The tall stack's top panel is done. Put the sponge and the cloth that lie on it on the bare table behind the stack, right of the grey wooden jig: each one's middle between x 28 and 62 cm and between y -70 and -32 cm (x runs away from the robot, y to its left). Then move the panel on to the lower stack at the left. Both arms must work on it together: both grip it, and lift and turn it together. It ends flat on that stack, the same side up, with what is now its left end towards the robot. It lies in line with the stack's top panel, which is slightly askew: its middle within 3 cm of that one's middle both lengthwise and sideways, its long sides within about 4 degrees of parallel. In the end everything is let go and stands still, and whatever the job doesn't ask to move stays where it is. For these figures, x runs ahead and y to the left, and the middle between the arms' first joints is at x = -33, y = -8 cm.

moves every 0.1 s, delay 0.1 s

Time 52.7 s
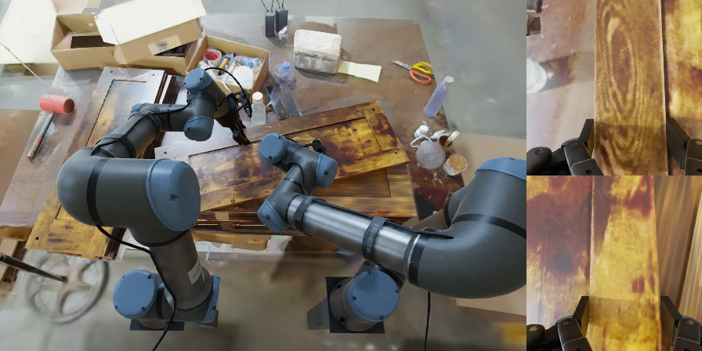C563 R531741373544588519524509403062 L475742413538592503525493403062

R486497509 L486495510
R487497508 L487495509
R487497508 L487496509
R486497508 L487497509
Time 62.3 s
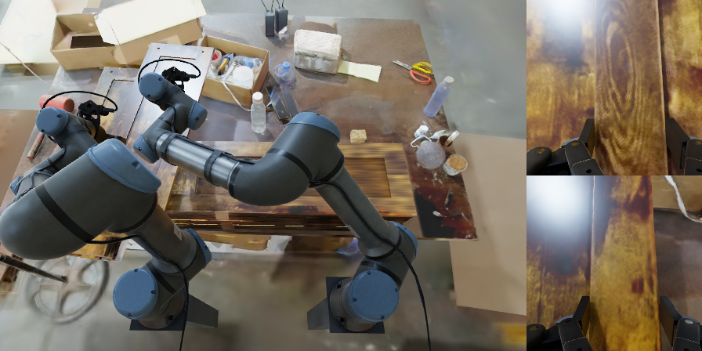C563 R419739442506588546599501486062 L360740405506592538599500485062

R484496498 L483496499
R484496498 L484496498
R484497498 L484497498
R484497498 L483496498
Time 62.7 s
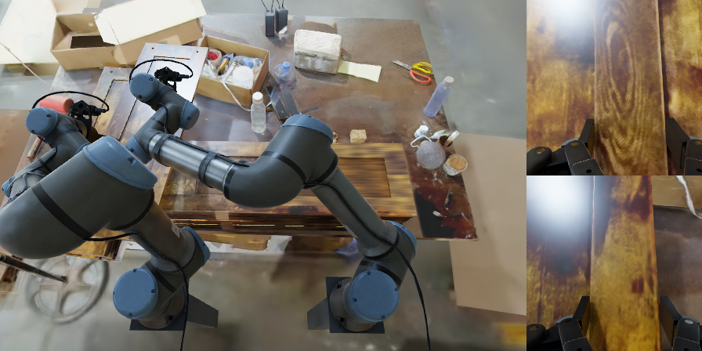C563 R414738441506588546599501486062 L354739404506592538599500486062

R484496498 L483496498
R484496498 L484496498
R485497498 L484497498
R484497498 L483497498
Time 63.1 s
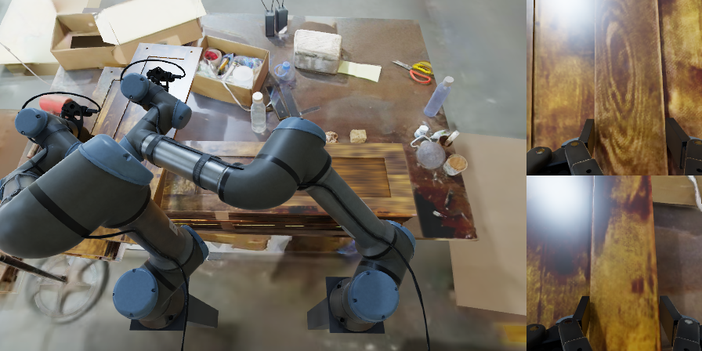C563 R408737440506588546599501486062 L349738403506592538599500485062

R484497498 L483497498
R484497498 L484497498
R485498498 L484498499
R484498498 L483498498
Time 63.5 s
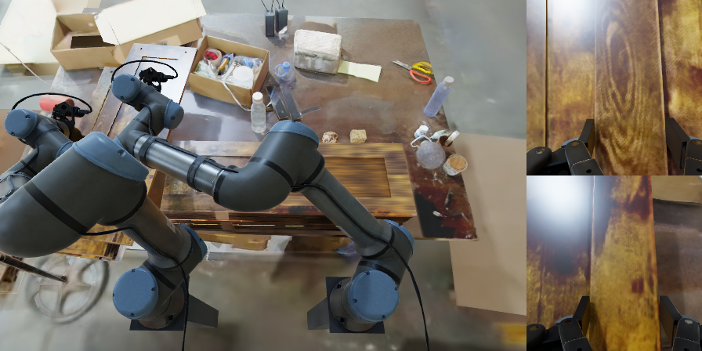C563 R402736439506588546599501486062 L343737402506592538599500485062

R483499498 L482499498
R483499498 L483499498
R485501498 L484501499
R485502498 L484502499
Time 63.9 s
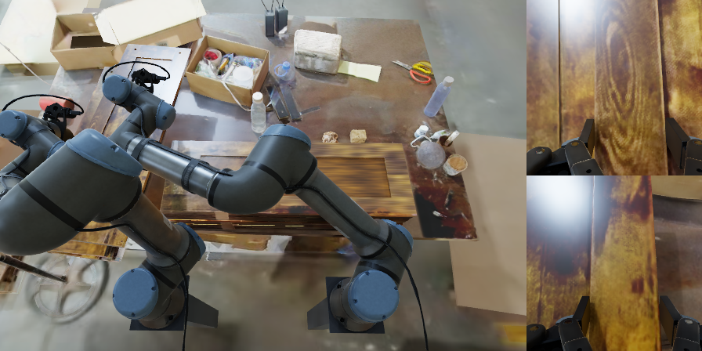C563 R397736438506588546599501486062 L337737401506592538599500485062

R484503498 L483503499
R484502499 L483502499
R485505499 L485505499
R486508499 L486507500
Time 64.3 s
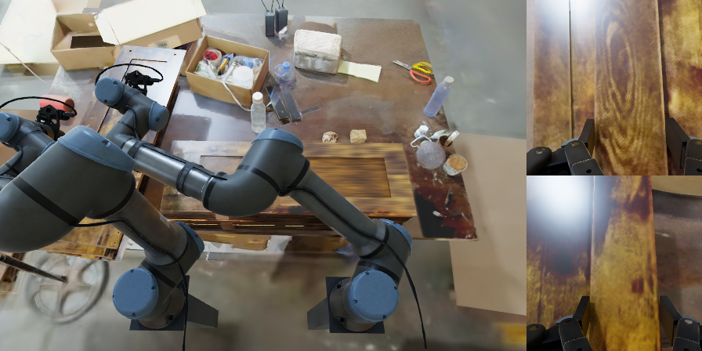C563 R391738437506588546599501486062 L331739400506592538599500485062

R487510500 L486510500
R487509500 L486508501
R489510500 L488510501
R490511501 L490511501
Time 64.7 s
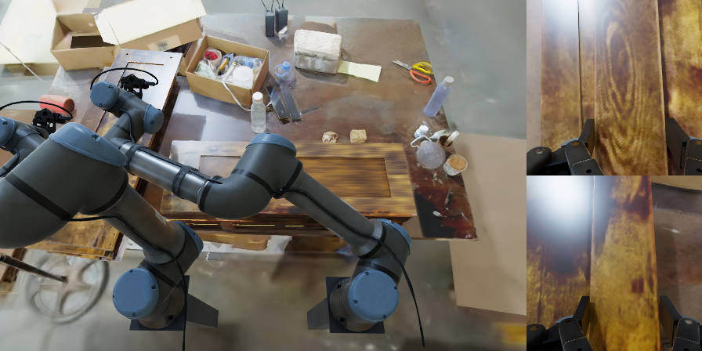C563 R387741437506588546599501486062 L327742400506592538599500485062

R491513501 L490513501
R491513501 L490513501
R493514501 L492514501
R493514501 L493513502
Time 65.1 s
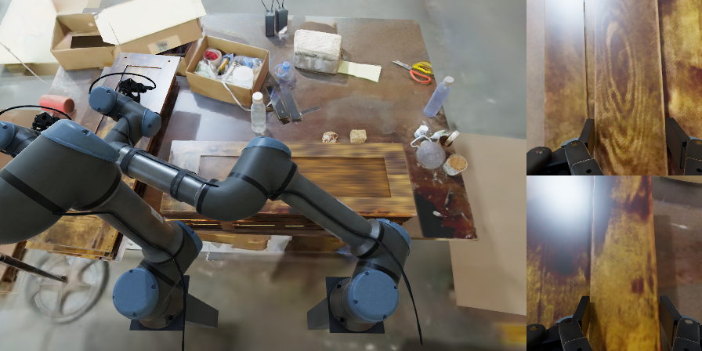C563 R384746437506588546599501486062 L325747400506592538599500485062

R493514501 L493514502
R494514501 L493514502
R496509501 L495509501
R497508501 L496508501
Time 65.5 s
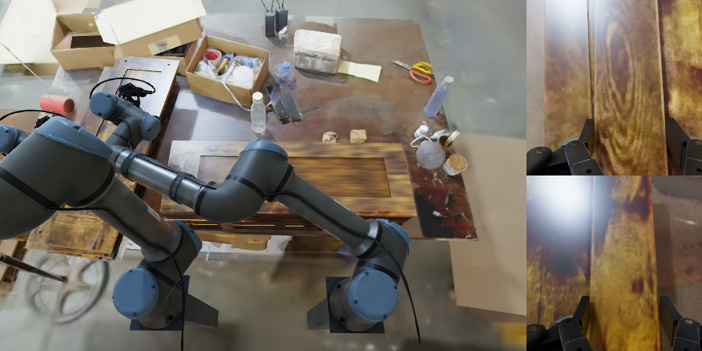C563 R382751437506588546599501485062 L323752400506592538599500485062

R497508501 L497508501
R497511501 L496511501
R497509501 L496509501
R497508501 L497508501
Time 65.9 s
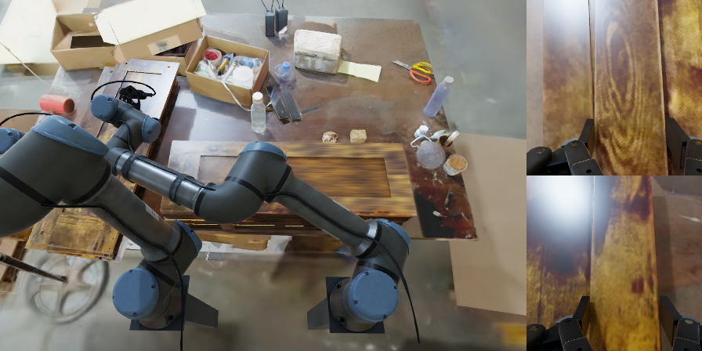C563 R381754437506588546599501485062 L322756400506592538599500485062

R497507501 L497507501
R498506501 L497506501
R498506501 L498506501
R498505501 L498505501
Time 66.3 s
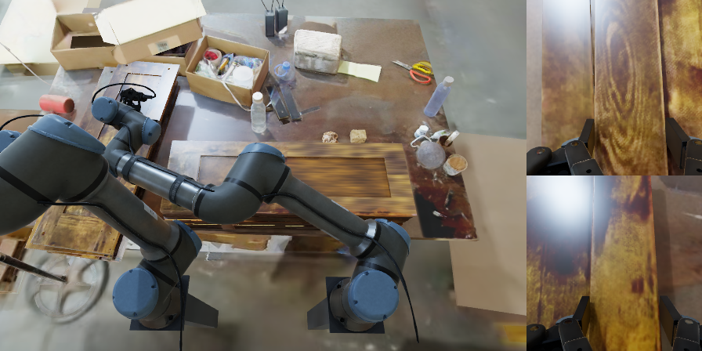C563 R381757437506588546599501485062 L321758400506592538599500485062

R498505501 L498505501
R499505501 L498505501
R499504500 L499504501
R499504500 L499504501
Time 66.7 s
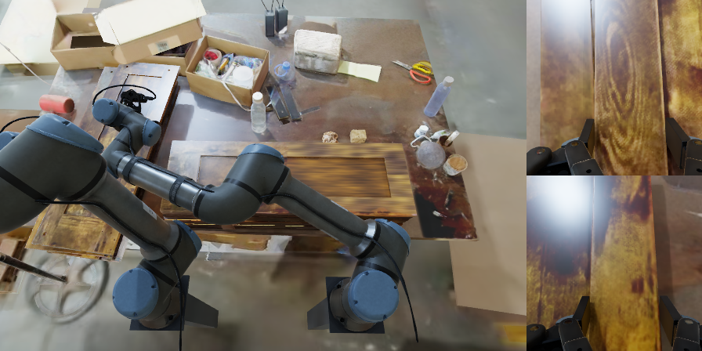C563 R380759437506588546599501485062 L321760401506592538599500485062

R499504500 L499503500
R499504501 L498503501
R499503501 L499503501
R499503501 L499503501
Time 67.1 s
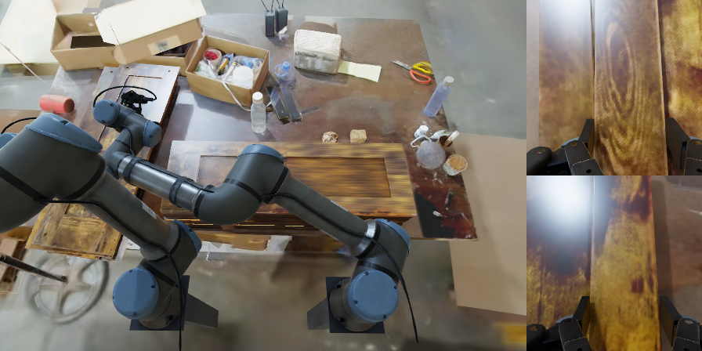C563 R380760438506588546599501486062 L321761401506592538599500485062

R499502500 L499502501
R499502500 L499502501
R499502500 L499502501
R499503501 L499503501
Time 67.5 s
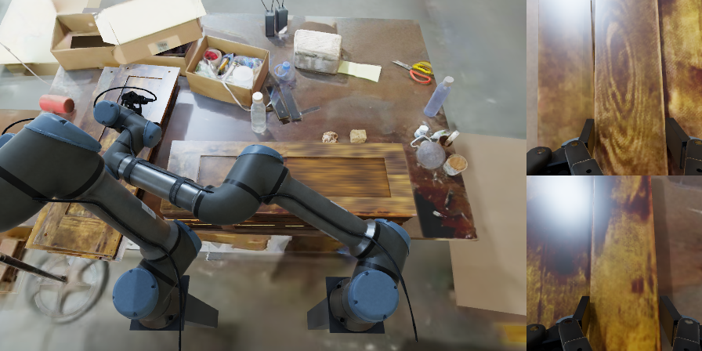C563 R380761438506588546599501485062 L320762401506592538599500485062

R499503501 L499503501
R499503501 L499503501
R499502500 L499502500
R499502500 L499502500
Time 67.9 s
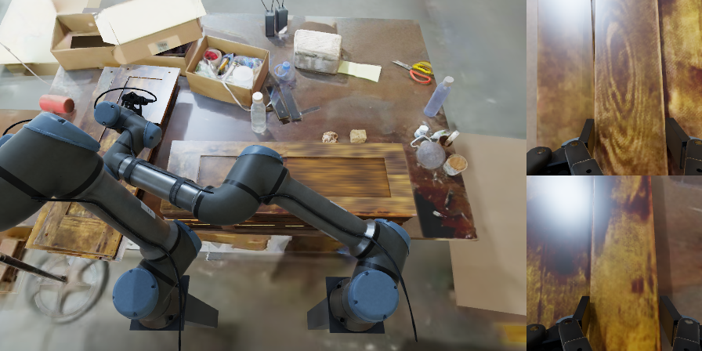C563 R380762438506588546599501485062 L320763401506592538599500485062

hold
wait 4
R500501500 L500501501
R500502500 L500502501
R500503500 L500502500
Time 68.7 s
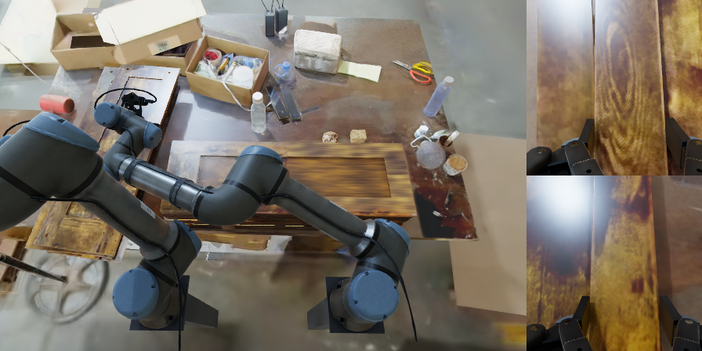C563 R379763438506588547599501485062 L320764401506592538599500485062

R500502500 L500502500
R500502500 L500502500
R500503500 L500503500
R500503500 L500502500
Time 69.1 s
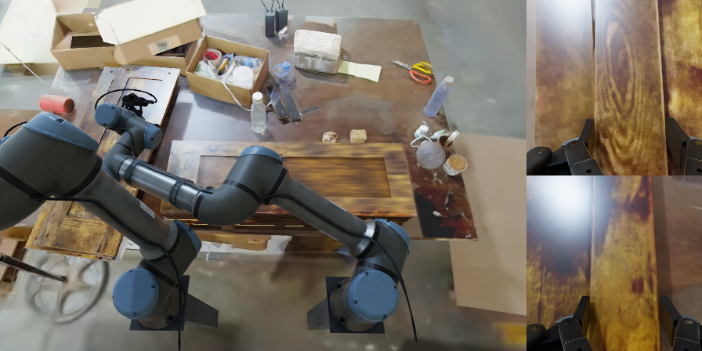C563 R379763438506588547599501485062 L320765401506592538599500485062

R500502500 L500502500
R500502500 L500502500
R501503500 L500503500
R500503500 L500503500
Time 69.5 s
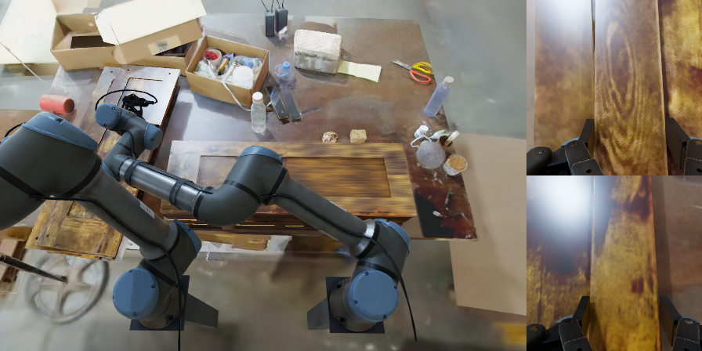C563 R379764438506588547599501485062 L320765401506592538599500485062

R501503500 L501502500
R501502500 L500502500
R501502499 L501502500
R501502499 L500503500
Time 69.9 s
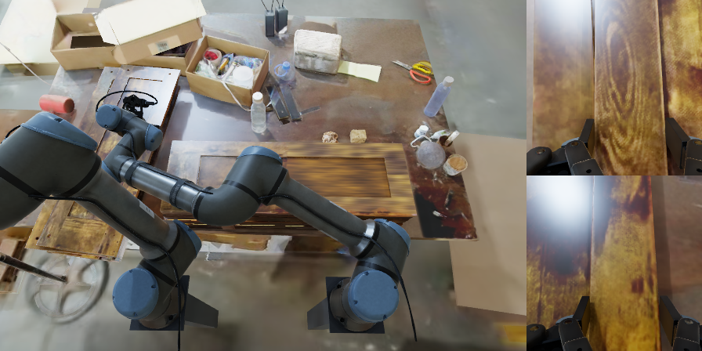C563 R379765438506588547599502485062 L320766401506592538599500485062

R500502500 L500502500
R500501500 L500502500
L500500500
R500500500
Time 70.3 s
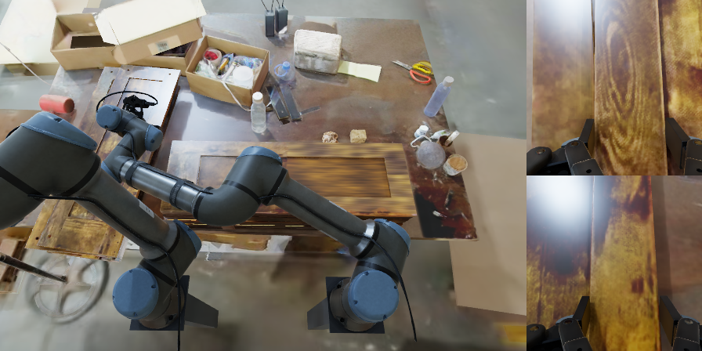C563 R379766438506588547599502485062 L320766401506592538599500485061

hold
hold
hold
hold
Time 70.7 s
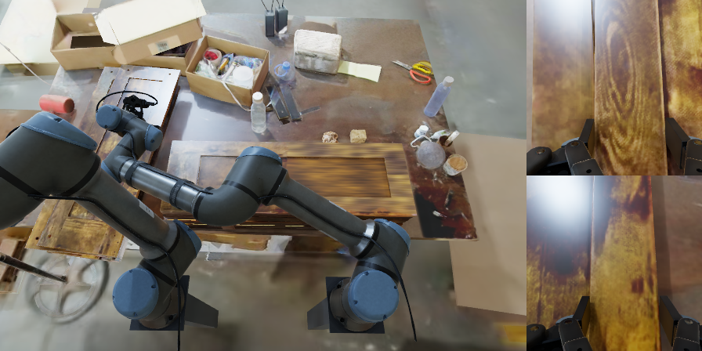C563 R379766438506588547599501485062 L320766401506592538599500485061

R500500500500500500519
R500500500500500500519
R500500500500500500519
R500500500500500500513
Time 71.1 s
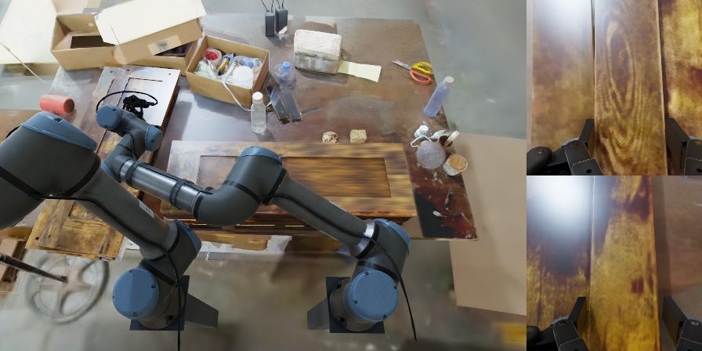C563 R379766438506588547599501485080 L320766401506592538599500485061

hold
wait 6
R501494499500500500507
R501488499500500500507
R501484499500500500507
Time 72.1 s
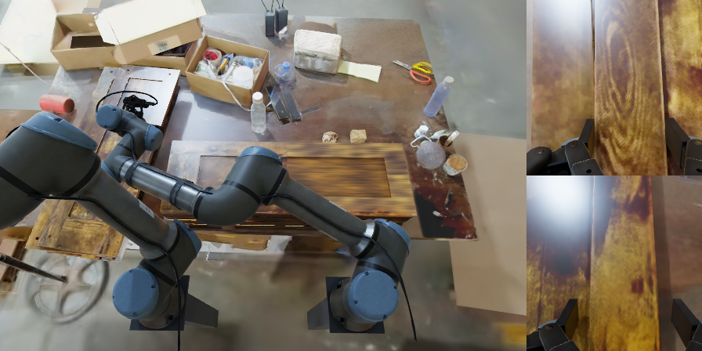C563 R380764438506588547599501485087 L320766401506592538599500485061

R502484497 L494500501
R504483496 L489500501500499500490
R505484494 L484500502500498500490
R504485495 L484500501
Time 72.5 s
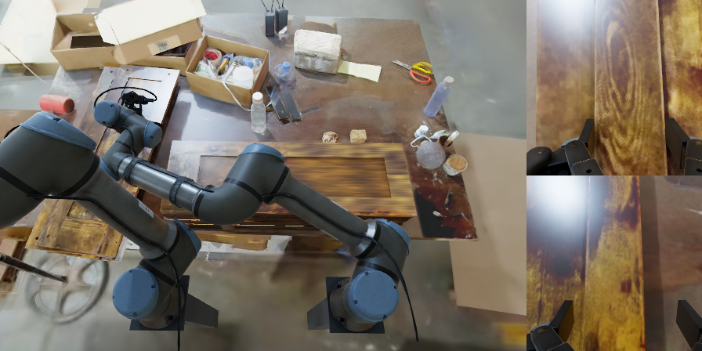C563 R381759437506588547599501485087 L318766401506592538599500486062

R504487494 L485500501500498500490
R504489495 L486500500501498501490
R504490494 L487500500
R504491495 L488500501501498501490
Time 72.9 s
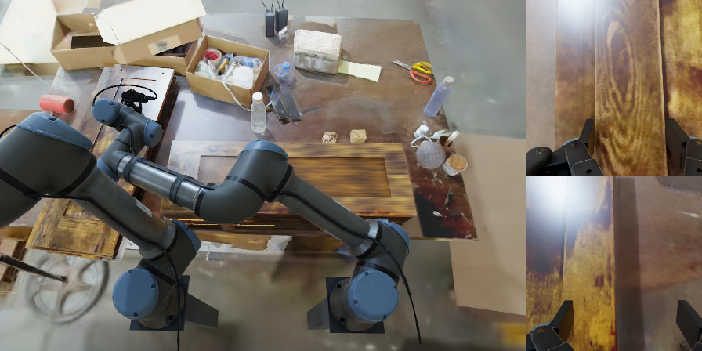C563 R383754435506588547599501485087 L313766401504592539599500488062

R504491495 L490500501
R503493496 L490500501
R502494496 L491500500
R502495497 L492500500500499500490
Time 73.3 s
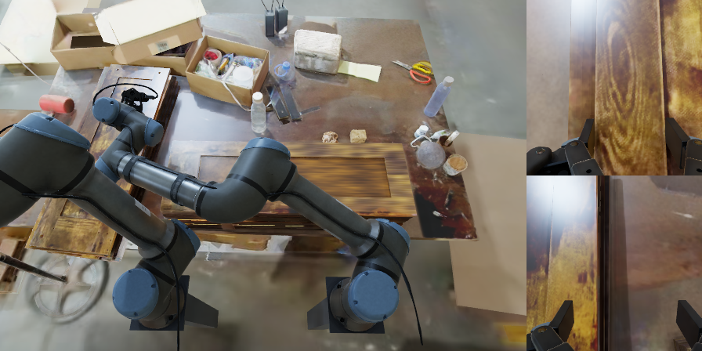C563 R384752434506588547599501485087 L310766401504592539599500489062

R503495497 L493500500
R503495497 L492500500
R502495496 L493500500500499500490
R501495497 L493500500
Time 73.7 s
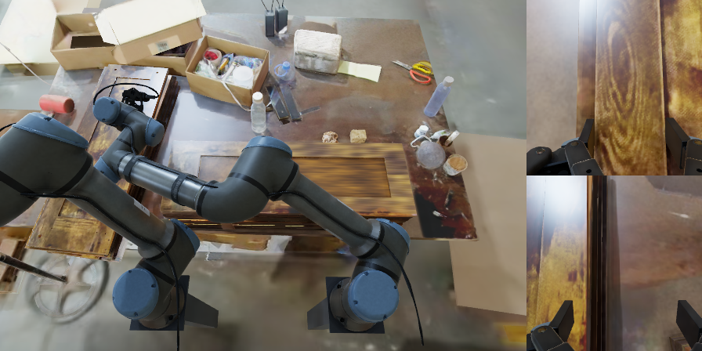C563 R385751433506588547599501485087 L309766401504592538600500490062

R501496497 L494500501
R502496498 L494500501
R502497498 L495500500
R501497498 L495500500500499500490
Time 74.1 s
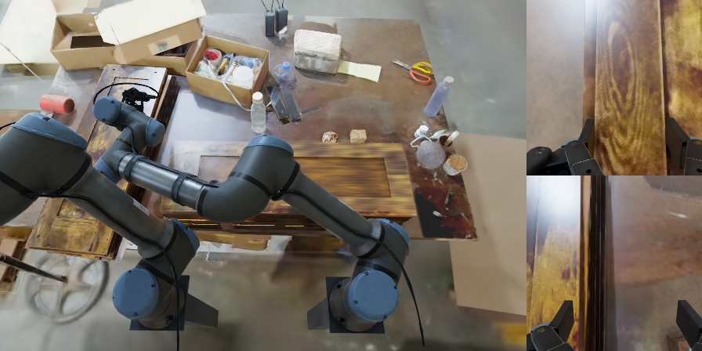C563 R386750432506588547599501485087 L307766401504592538600500491062

R501497498 L495500500
R501497498 L495500500
R501497498 L495500500
R500497498 L495500500
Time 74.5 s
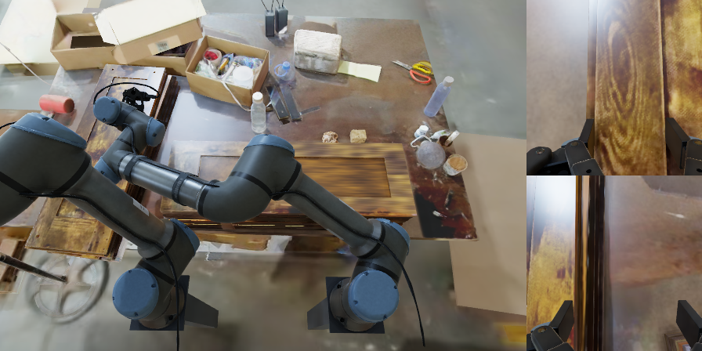C563 R387749432506588547599501485087 L306766401504592538600499491062

R500497497 L495500500501499501490
R501497497 L495500500
R501497498 L494500500
R501497498 L495501500
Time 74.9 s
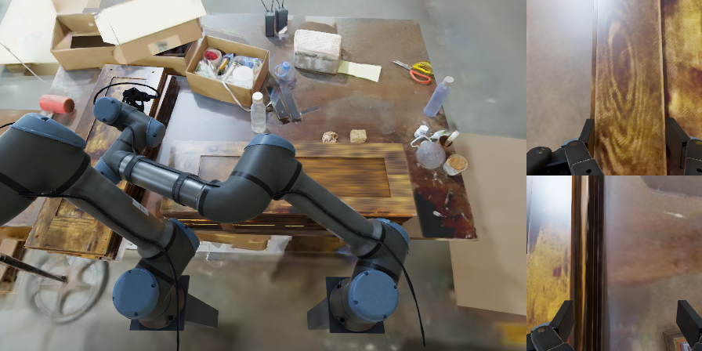C563 R387749431506588547599501485087 L305766401503592539600500492062

R501497498 L495501500
R501498498 L496501500
L497501500
L498501500
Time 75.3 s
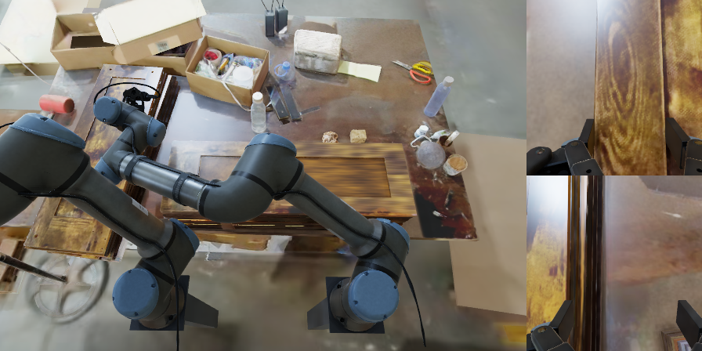C563 R388748431506588547599501485087 L305766402503592539600500492062

L498501500
L498501500
L498501500
L498500500
L498500500
L498501499500499500520
L498501500500499500520
L498500500500499500520
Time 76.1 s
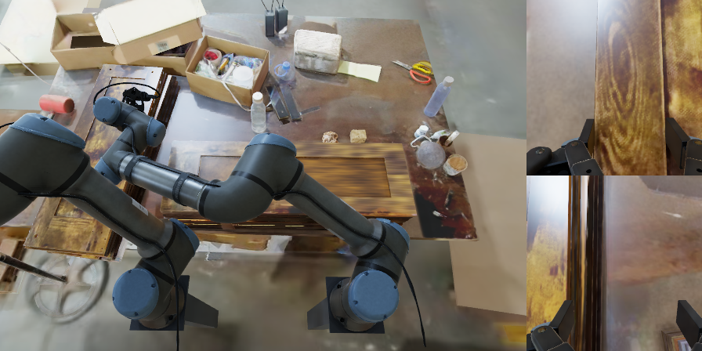C563 R388748430506588547599501485087 L305766402503592539600500493069

L499500500500500500512
hold
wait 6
L500490500500500500507
L500480500500500500507
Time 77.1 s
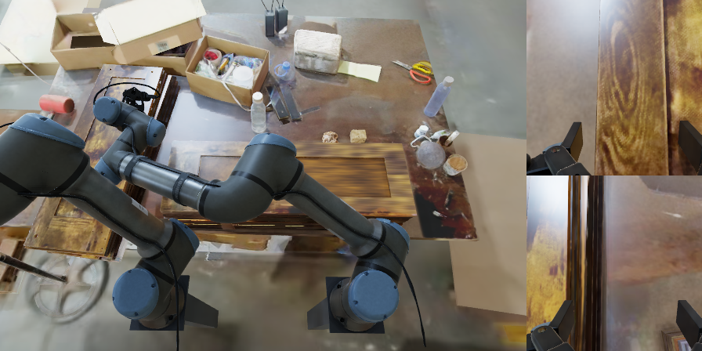C563 R388748430506588547599501485087 L304765401503592539600500493085

L500462495500500500506
L499451490
L498443481
L498443477
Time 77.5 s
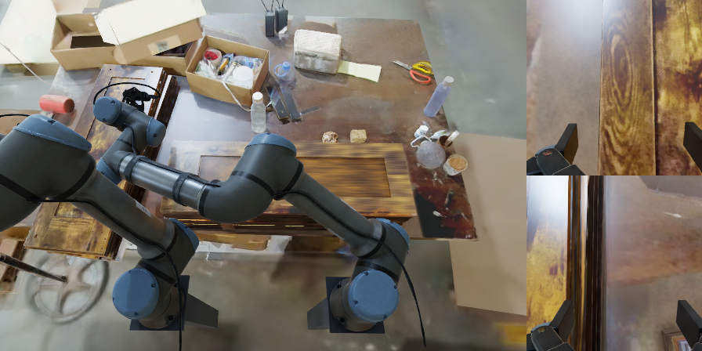C563 R388748430506588547599501485087 L304751398503592539600500493088

L499464483
L500484493
hold
hold
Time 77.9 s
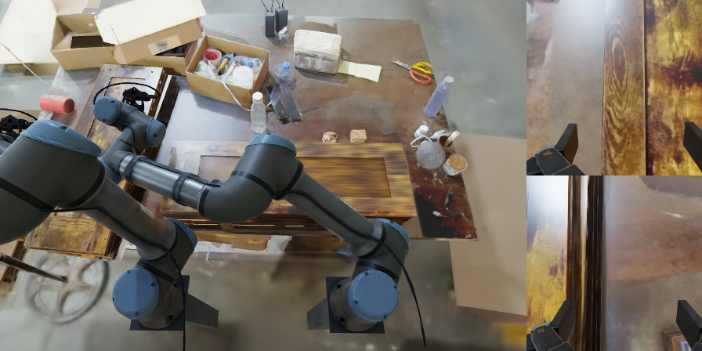C563 R388748430506588547599501485087 L304741394503592539600500493088

hold
hold
hold
hold
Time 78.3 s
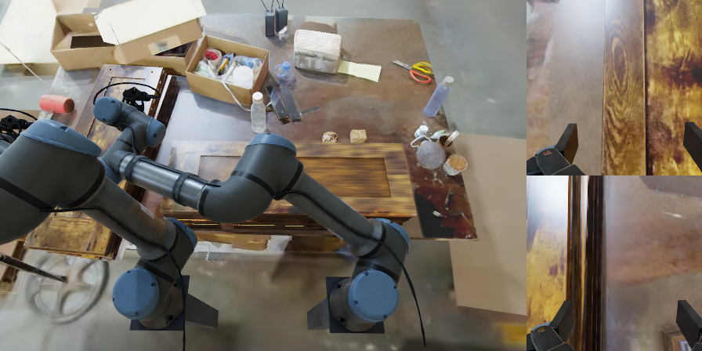C563 R388748430506588547599501485087 L304741394503592539600500493088

hold
hold
hold
hold
